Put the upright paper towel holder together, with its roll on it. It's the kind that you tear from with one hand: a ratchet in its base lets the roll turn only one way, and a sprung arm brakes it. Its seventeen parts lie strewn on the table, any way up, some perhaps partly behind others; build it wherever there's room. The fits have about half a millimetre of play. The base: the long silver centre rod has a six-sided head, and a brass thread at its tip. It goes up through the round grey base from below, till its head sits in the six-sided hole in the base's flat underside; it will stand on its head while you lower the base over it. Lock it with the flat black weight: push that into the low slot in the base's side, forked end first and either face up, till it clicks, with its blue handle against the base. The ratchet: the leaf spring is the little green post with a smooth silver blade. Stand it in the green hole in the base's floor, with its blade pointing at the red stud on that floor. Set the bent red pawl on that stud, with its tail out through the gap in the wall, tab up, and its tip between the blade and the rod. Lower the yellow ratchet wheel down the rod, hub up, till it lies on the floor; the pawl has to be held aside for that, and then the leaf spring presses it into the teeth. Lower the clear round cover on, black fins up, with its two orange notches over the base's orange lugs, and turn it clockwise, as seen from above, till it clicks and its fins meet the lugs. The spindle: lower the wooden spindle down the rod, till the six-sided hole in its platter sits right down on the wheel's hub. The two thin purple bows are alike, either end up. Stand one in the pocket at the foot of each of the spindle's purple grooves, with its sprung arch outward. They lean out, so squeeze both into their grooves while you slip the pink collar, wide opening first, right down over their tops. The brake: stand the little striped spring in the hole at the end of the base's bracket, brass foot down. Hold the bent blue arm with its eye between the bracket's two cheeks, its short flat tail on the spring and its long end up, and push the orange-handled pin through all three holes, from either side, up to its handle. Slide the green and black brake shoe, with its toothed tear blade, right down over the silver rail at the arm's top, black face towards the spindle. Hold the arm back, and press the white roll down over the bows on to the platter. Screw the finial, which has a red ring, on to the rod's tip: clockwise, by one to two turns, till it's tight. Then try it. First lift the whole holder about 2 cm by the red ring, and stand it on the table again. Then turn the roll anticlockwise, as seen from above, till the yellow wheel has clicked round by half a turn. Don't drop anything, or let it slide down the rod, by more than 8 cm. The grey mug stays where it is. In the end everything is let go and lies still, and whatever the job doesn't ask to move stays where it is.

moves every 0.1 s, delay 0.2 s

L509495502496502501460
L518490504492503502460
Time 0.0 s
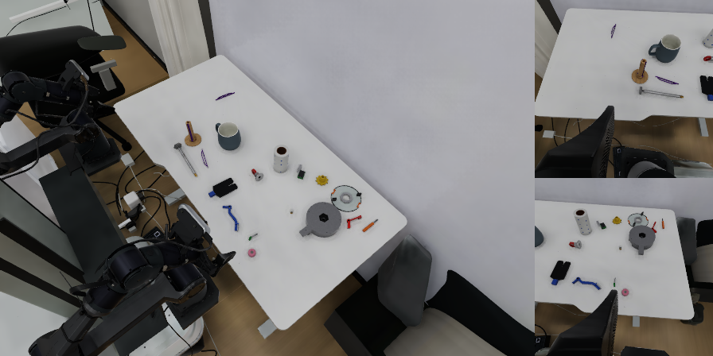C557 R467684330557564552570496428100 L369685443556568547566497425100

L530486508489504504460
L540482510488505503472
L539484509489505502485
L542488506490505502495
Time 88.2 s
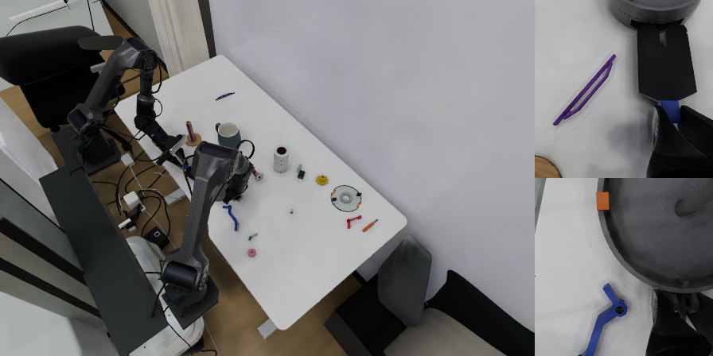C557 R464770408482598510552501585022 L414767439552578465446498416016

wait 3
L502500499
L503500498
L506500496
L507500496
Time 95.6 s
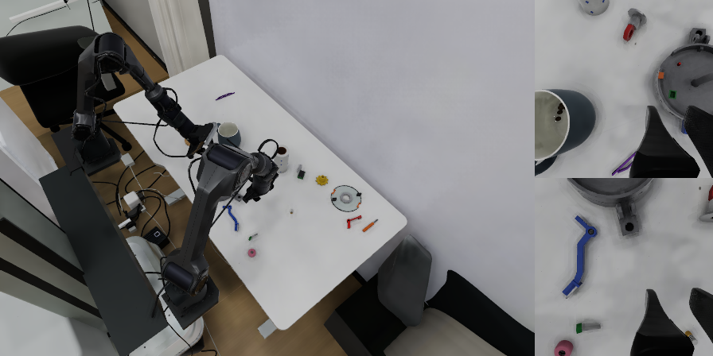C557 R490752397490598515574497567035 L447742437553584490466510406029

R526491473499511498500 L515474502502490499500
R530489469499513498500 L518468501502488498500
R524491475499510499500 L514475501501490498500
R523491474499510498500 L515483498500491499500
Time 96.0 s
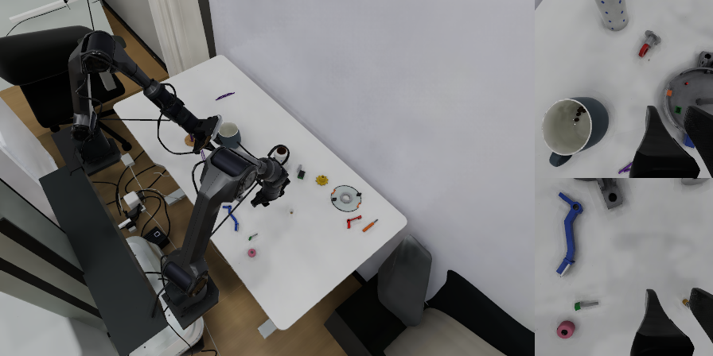C557 R498750390494599516581496558035 L453733438556583498476514404029

R523491471499511498500 L519488494500490500500
R527489465499513498500 L524488490499489500500
R521492473499510498500 L517493493499492500500
R520491472499511498500 L518505489499493502500
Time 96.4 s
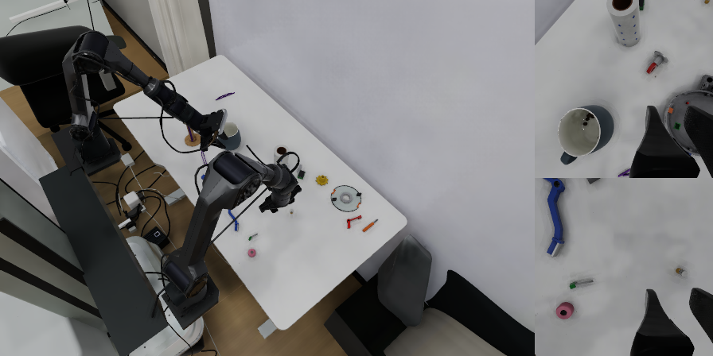C557 R506746382498599516587494548035 L460726436558582504487514402029

R520491468499512498500 L521513485499493503500
R523489462499514498500 L527517479498492503500
R518492470500511498500 L520514484498494503500
R516492469499511498500 L519515482498493503500
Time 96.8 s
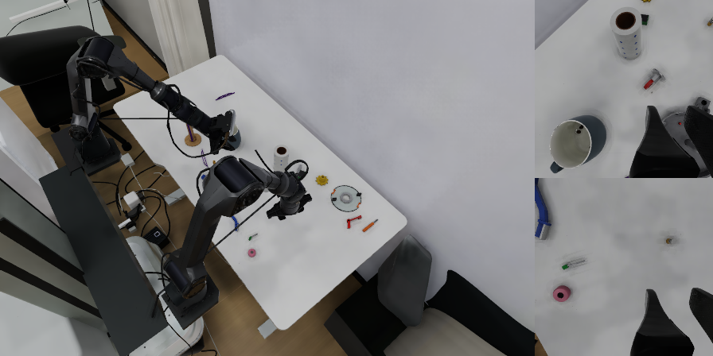C557 R513743374502599516593493537035 L468727431557582507495512401029

R516491466499511498500 L520517479498492503500
R519490460499514498500 L524520473497491503500
R513493470499510498500 L516516481498494502500
R509494475499508499500 L514517480498493502500
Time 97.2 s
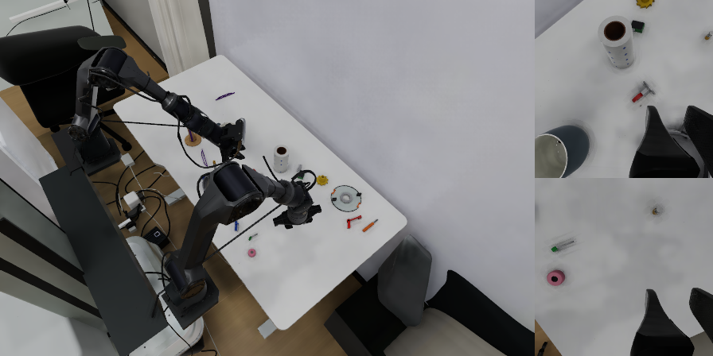C557 R519740364506599515596490526035 L476730423556582509502510400029

R507494477499508499500 L514519477498492502500
R508494474499509499500 L518522470498491502500
R505496480499507499500 L516524466498491502500
R502498487499504500500 L514524465498491502500
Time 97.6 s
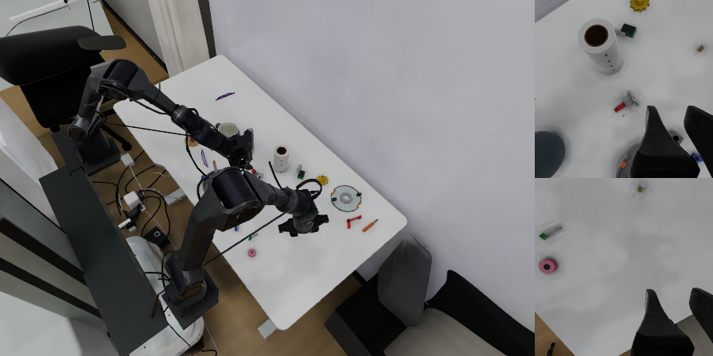C557 R523738357509599514598489517035 L482734415555583511509506401029

R500499493 L512525465497490502500
R499500495 L509525465497490501500
R499500496 L506526464497489501500
R499500496 L504526464498489501500
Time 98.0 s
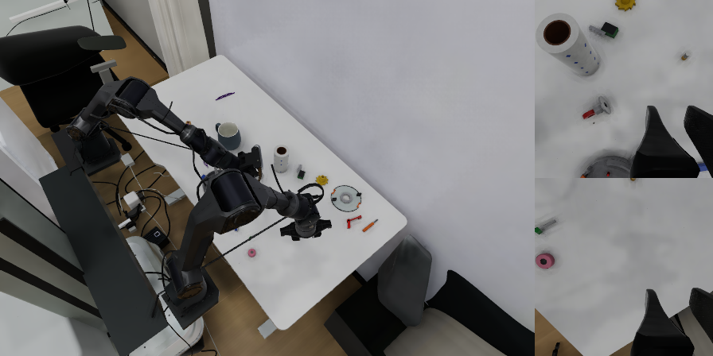C557 R524738355510599514598488514035 L488740402555583513518503402029

R499500496 L502526464498490501500
R499500497 L499527464498490501500
L497527464498490501500
L493527465498490500500
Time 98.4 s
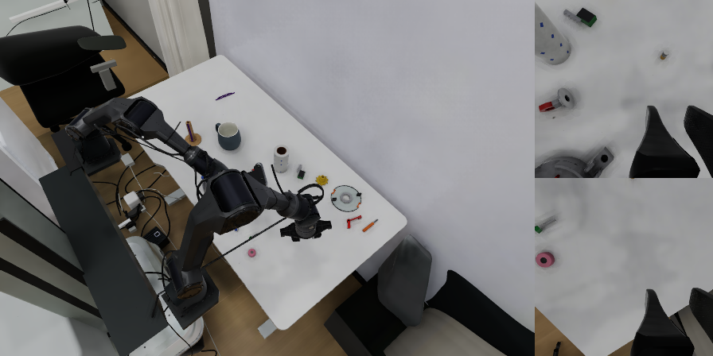C557 R524738354510599513598489514035 L490747389554583515528499404029

L491526470498491500500
L491523475498492500500
L494519481499493500500
L496514489500495501500
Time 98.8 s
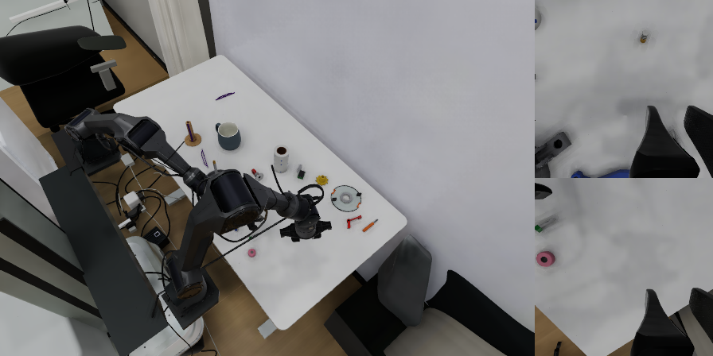C557 R524738354510599513598489513035 L489754377554582517537495407029

L495512492501496501500
L494512494501496501500
L494512494501496501500
L494512494500497501500
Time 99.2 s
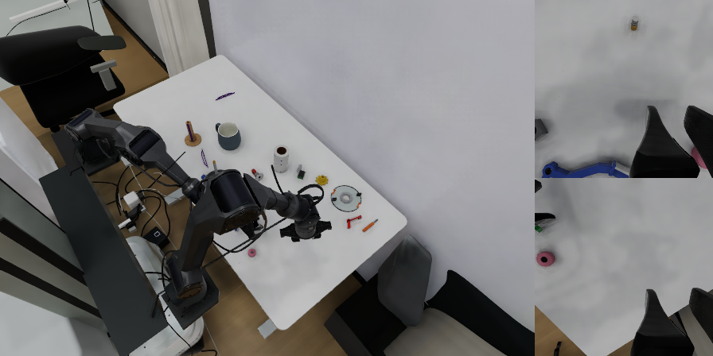C557 R524738354510599513598489513035 L488756372554582518541493409029

L494511496
L494511496501497501500
L495511496501497501500
L495510497
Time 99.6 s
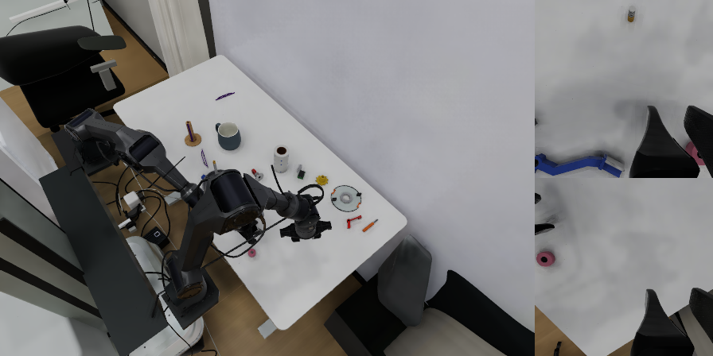C557 R524738354510599513598489513035 L487758370554582519543492410029

L495509500
L496508502
L497507503
L497507503
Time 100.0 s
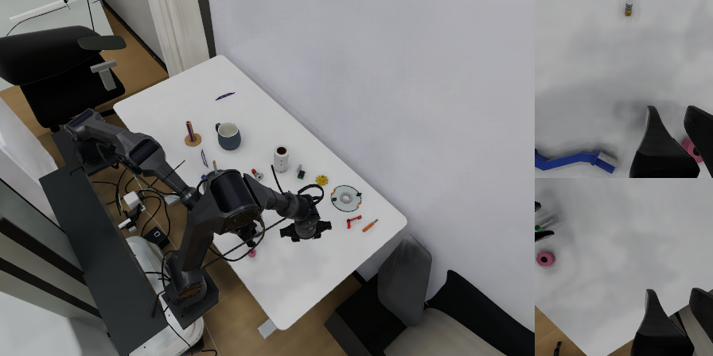C557 R524738354510599513598489513035 L487759368554582519544492411029

L497507504
L497507504
L497506503
L498503502
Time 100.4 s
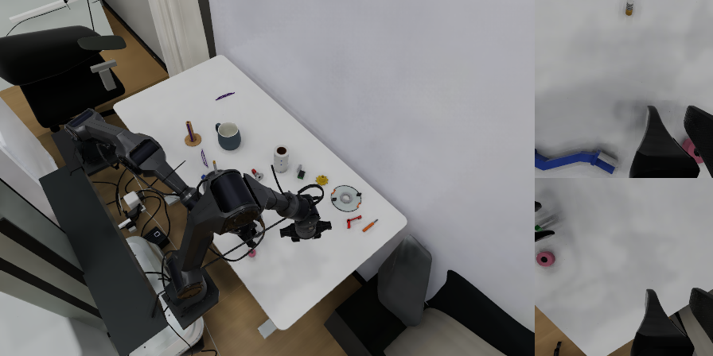C557 R524738354510599513598489513035 L487760368554582520545492411029

hold
hold
hold
L500504501500499500500
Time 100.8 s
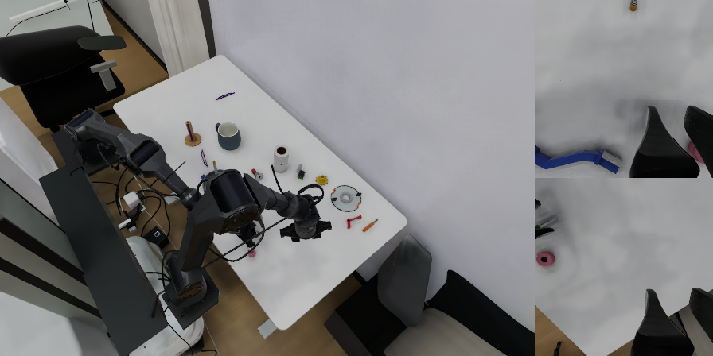C557 R524738354510599513598489513035 L486761369553582521545493411029

L501508502500497500500
L501513504500496501500
L501514504500496501500
L501512504500496501500
L502510504500497500500
L502509505
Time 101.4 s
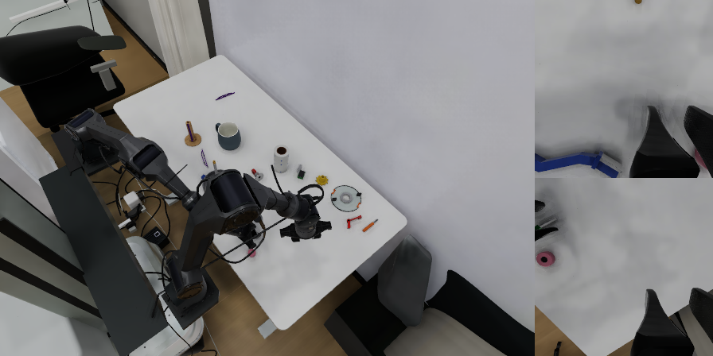C557 R524738354510599513598489513035 L486765369552583523548494413029

L503508505499498500500
L503506504
L504504504
L504505504
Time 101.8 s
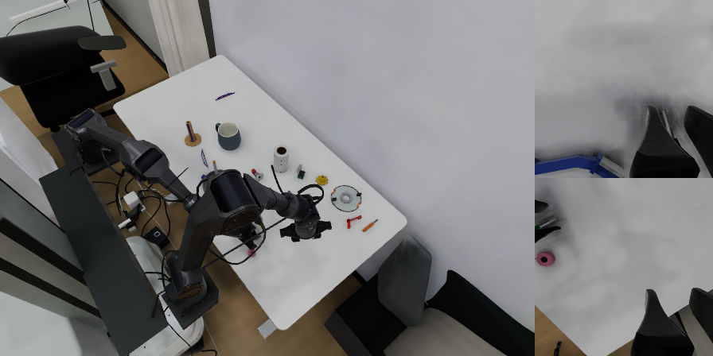C557 R524738354510599513598489513035 L486768370551583523550494413029

L504504504
L503503504
L502501504
L502500503
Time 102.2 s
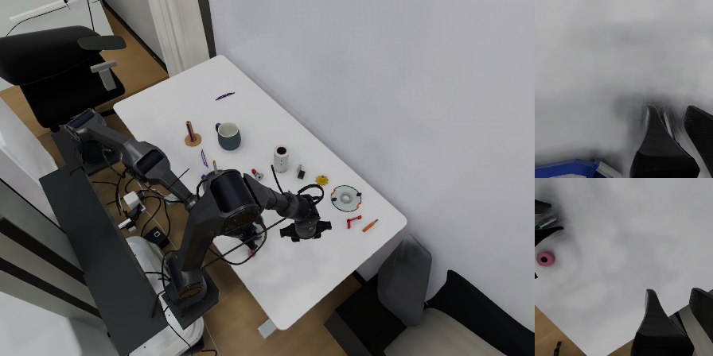C557 R524738354510599513598489513035 L487769370551583523550493414029

L502500503
L502500503
L502500503
L501500503
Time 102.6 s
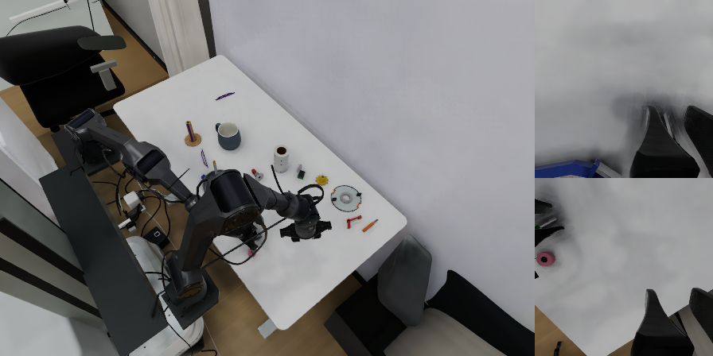C557 R524738354510599513598489513035 L487769370551583523550493414029

hold
hold
hold
hold
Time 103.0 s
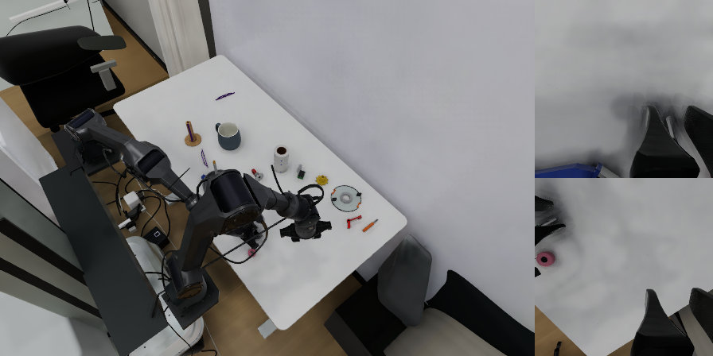C557 R524738354510599513598489513035 L487769371551583524551493414029

L499501498
L498501497
L498501496
L497501496
L497500495
L498500495
L498500495
L498500496
L498500496
L499500496
L499500498
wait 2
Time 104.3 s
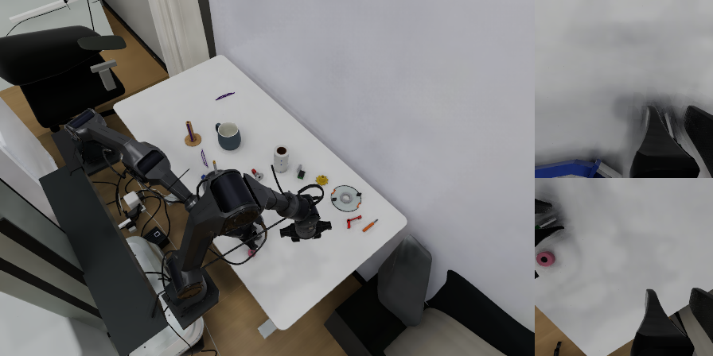C557 R524738354510599513598489513035 L486769370551583523550493414029

hold
L500500500500500500471
L500500500500500500471
L500500500500500500484
hold
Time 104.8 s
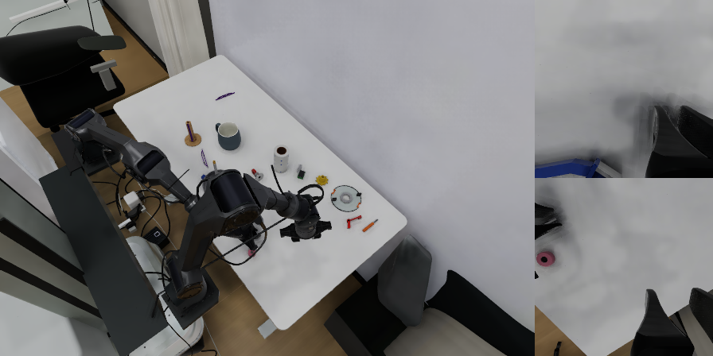C557 R524738354510599513598489513035 L486769370551583523550493414001

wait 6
L502494502
L503488503
L504482504
L505476505
L506480505
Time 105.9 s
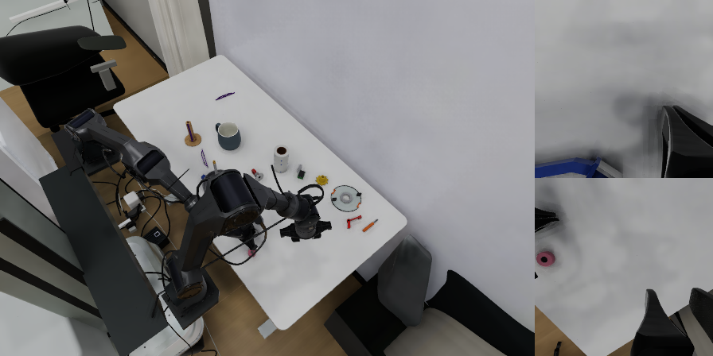C557 R524738354510599513598489513035 L486768370551583523550494414001

L505487505
L503493505
L502495504
L502495504
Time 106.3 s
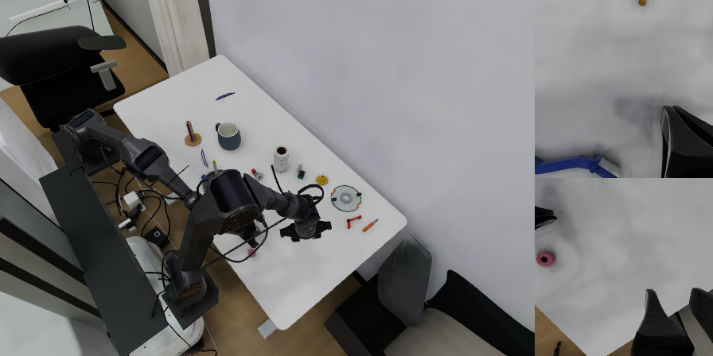C557 R524738354510599513598489513035 L487764370551583523550493414001

L503495503
L503495503
L502497502
L501497500
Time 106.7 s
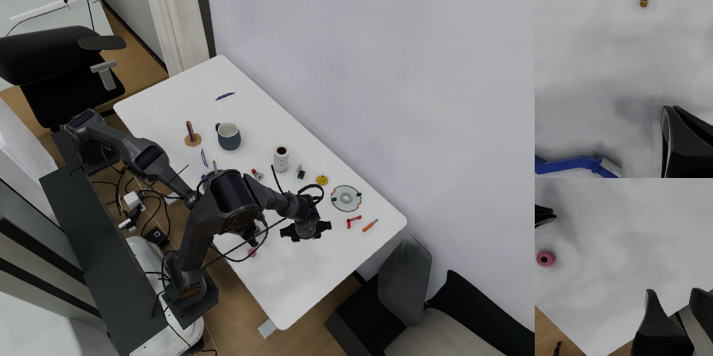C557 R524738354510599513598489513035 L487764371551583524551494414001

L501498499
hold
hold
hold
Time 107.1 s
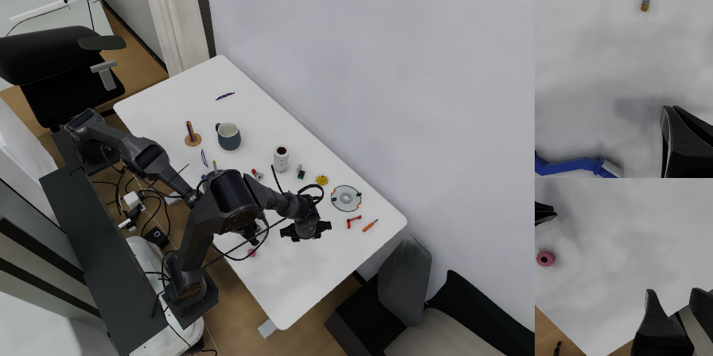C557 R524738354510599513598489513035 L488763371551583524551493414001

R500500501 L504498512501501501500
L508496524502502501499
L510492542503504502499
L513489558504505502499
R491505510502508505500 L511488566505507502500
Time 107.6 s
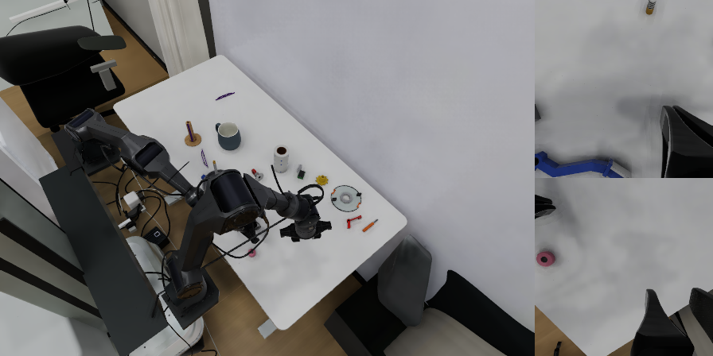C557 R524738354510599513598489513035 L488762377549584525550497414001

R482510519504516510500 L508487567505509502499
R468516531505528518500 L501488566504509503499
R457521540505536525500 L496488565504510503500
R450522545503541529500 L489489562503510503499
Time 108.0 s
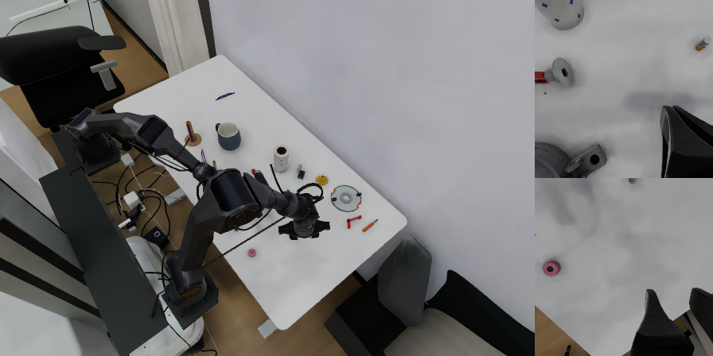C557 R520740358505599514600495500035 L490757401546585527546504411001

R447521547502543530500 L483489560502510504500
R445518546498544531500 L476490558501510504500
R444516546496544531500 L471491556501510504500
R442514544492544532500 L464492552500510504500
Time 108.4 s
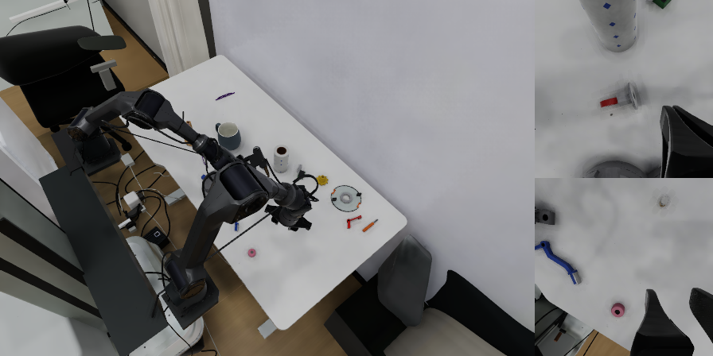C557 R503746371481596519586525456035 L483753422543587526538509408001

R441512543490543532500 L460492548500510504500
R440510542487541533500 L454493542499511505500
R439509541485541533500 L450493538498511505500
R437506539481540534500 L445494531496510504500
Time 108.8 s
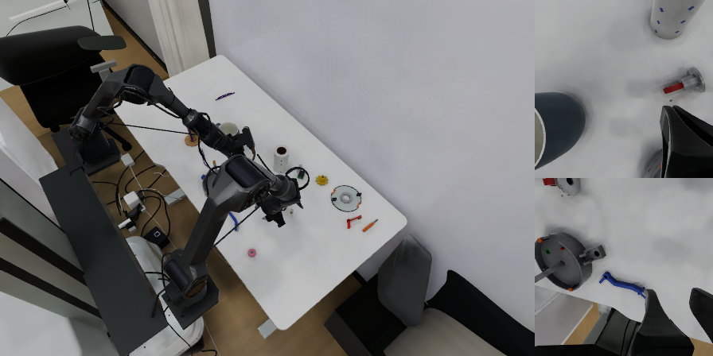C557 R484751385460589522544540419035 L470750440539589523529511405001

R436505538479539535500 L442495526495510503500
R436503536476538535500 L438495519494509503500
R436502535474537535500 L437495513494509502500
R445500529476531531500 L435494506494509501500
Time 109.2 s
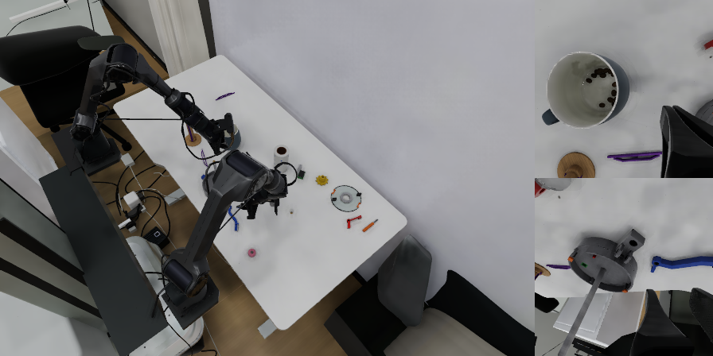C557 R464753396441577525492525403035 L450747451536592516521508403001

R453499525479525527500 L435494500494509500500
R471499516487515517500 L441495493494510499500
R486499509493508509500 L447496488494511497500
R495499505498503504500 L477500483493514493500
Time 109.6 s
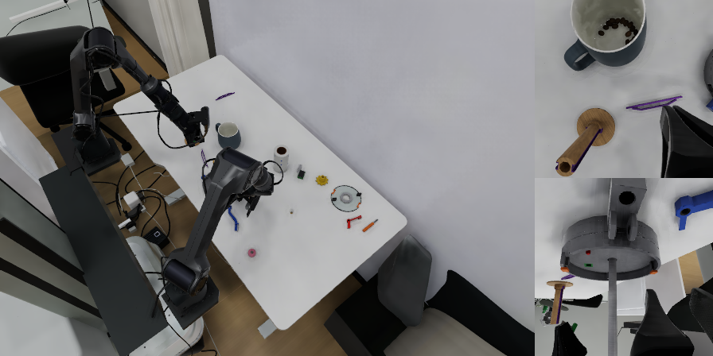C557 R448753403428565527460494408035 L428745453534594507511503401001

R497500503500501503500 L503504478493518490500
R497500503 L534509473493524486500
R497500502 L550515466493529484500
R498499502 L558519461493532481500
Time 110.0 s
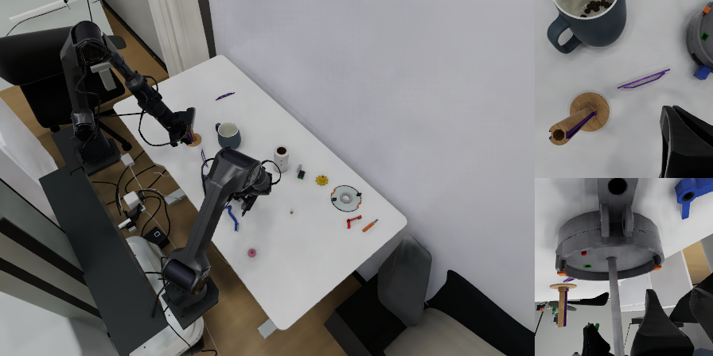C557 R448753404428564527459492409035 L424745448542591495495497400001

R498499501 L559520456492534480500
L553522450491534479500
L548522446490534478500
L536520449490530480500
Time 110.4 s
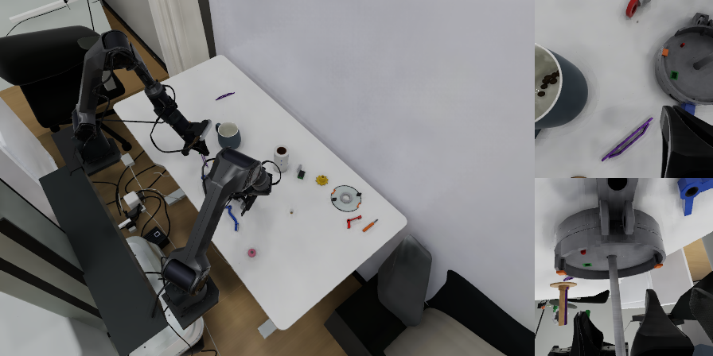C557 R447753404427562528458491409035 L443752438553580473460495408001

L527517454491526482500
L514510468493516489500
L505505480495509494500
L500501489496504498500
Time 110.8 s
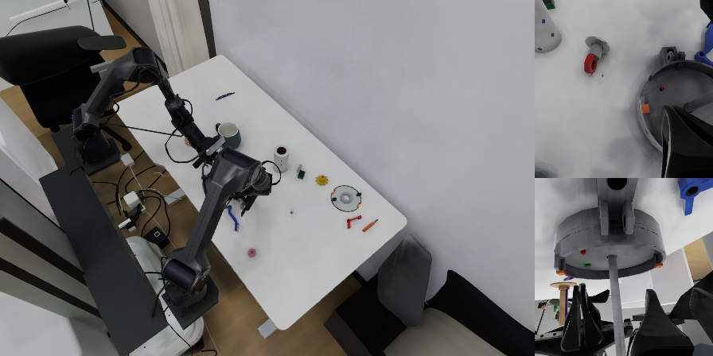C557 R447753404427562528458491410035 L453758426556567452436499423001

L499501492497502499500
L499501492497502499500
L499501492497502499500
L499501493
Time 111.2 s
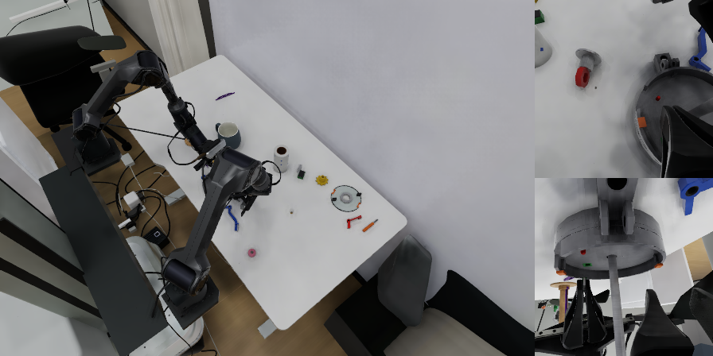C557 R447753404427562528458491410035 L454758424556566450434499425001

L499500496
L499500498
hold
hold
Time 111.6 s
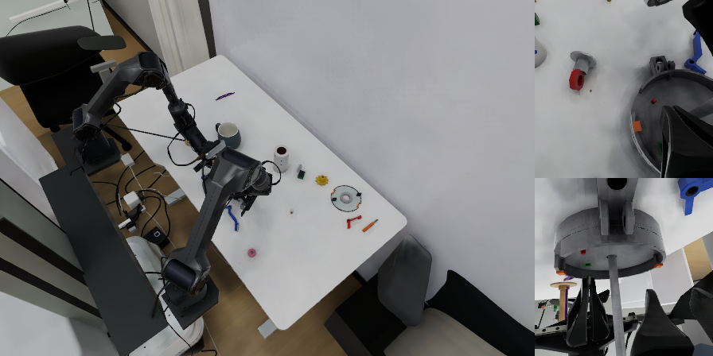C557 R447753404427562528458491410035 L453758423556564448433498426001

hold
L500503500
L501506500501499501500
L501508501
L501509501502499500500
L502507502
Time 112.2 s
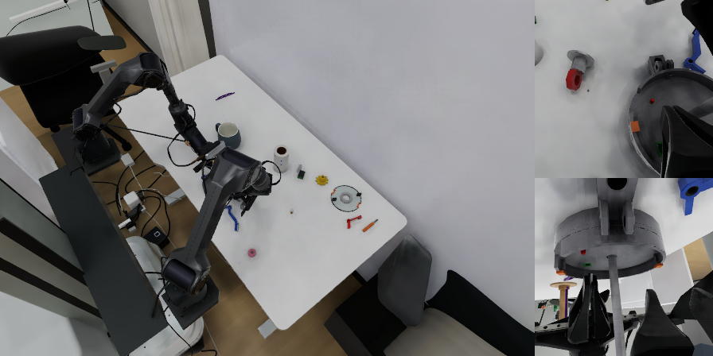C557 R447753404427562528458491410035 L453760422555564447433497426001

L502504503
L502501503
L501501503
L501501503
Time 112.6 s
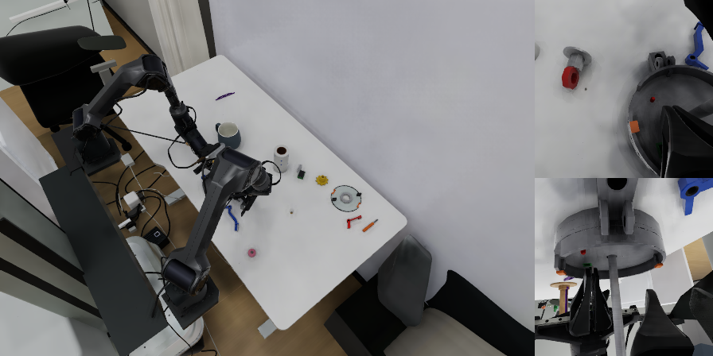C557 R447753404427562528458491410035 L453761422556565448433498426001

L501501503
L501501502
hold
hold
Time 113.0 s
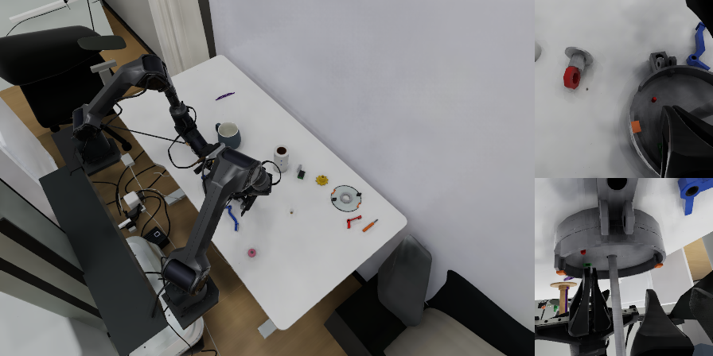C557 R447753404427562528458491410035 L454761422556565448433499426001

hold
hold
L499501501
L499501501501500501500
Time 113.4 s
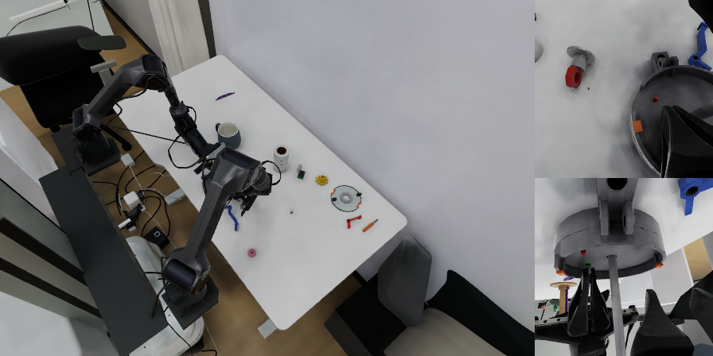C557 R447753404427562528458491410035 L454761423556565449434499425001

hold
hold
hold
hold
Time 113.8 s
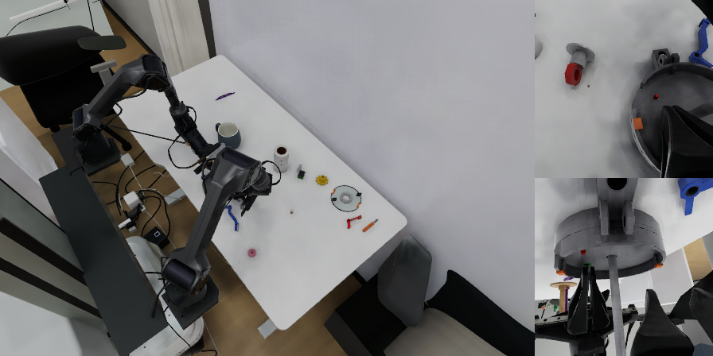C557 R447753404427562528458491410035 L453762423556566449434499425001

hold
L500501500
L500503500
L501505500
L501507500
L501507500
L501507499
L500506499
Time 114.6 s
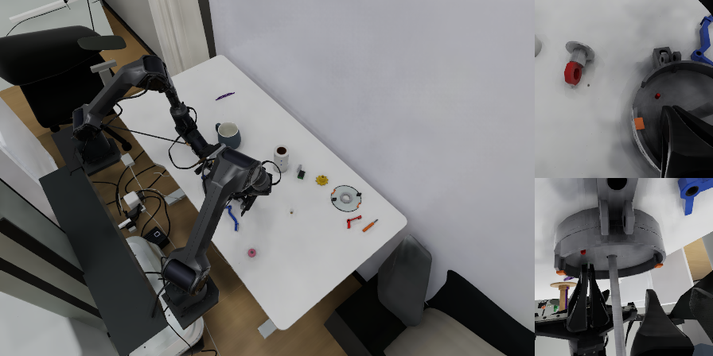C557 R447753404427562528458491410035 L454763423556566449433499425001

L499504499
L499502499
L499502499
L499502499
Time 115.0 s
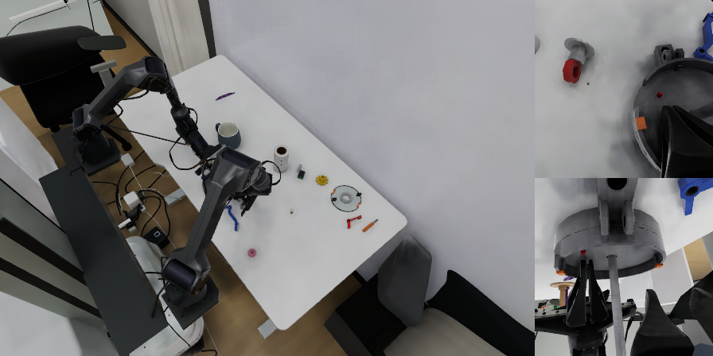C557 R447753404427562528458491410035 L454764423556566450434499425001

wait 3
L500501499499500500514
L499501499499500501509
L500500500499500500505
L501499500
L501498501
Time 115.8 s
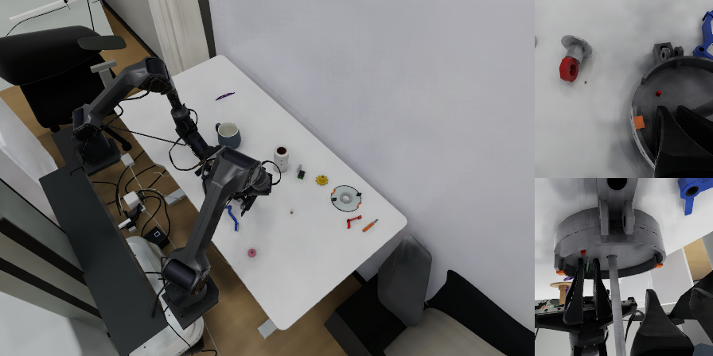C557 R447753404427562528458491410035 L453765423556566449434499425009

L501498501
L501498501
L501498501
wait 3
R514504498501499493494 L497496503
R528507496502498486494 L494493506
R548510493503497476500 L489487510
R564511491505495468500 L484482513
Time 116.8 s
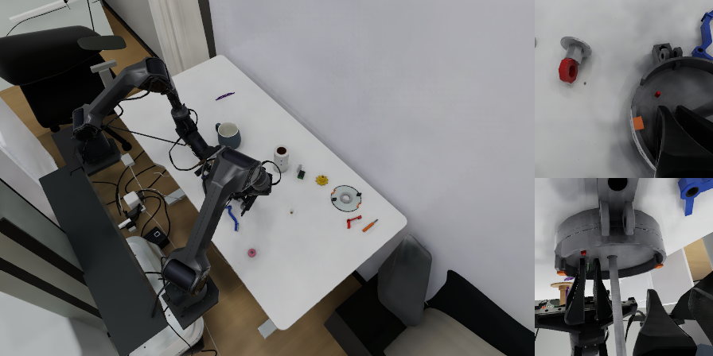C557 R449754404429565528458493409029 L453764423556565449433499426009

R574508490506494464500 L483481513500500501500
R577505490506494463500 L483483512
R578500490505494464500 L488489507
R579495491505494464500 L493494502
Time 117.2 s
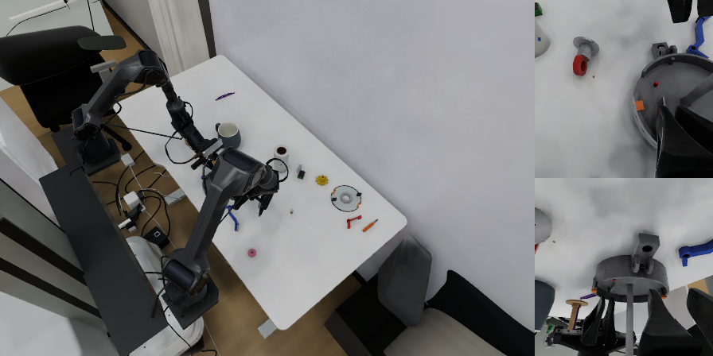C557 R469757402453583529464512407029 L449759428556565449433499425009

R579489491505494464500 L496497500
R579485492505493464500 L497498499
R578486491503493465500 L497498499
R577489490502494466500 L497498499
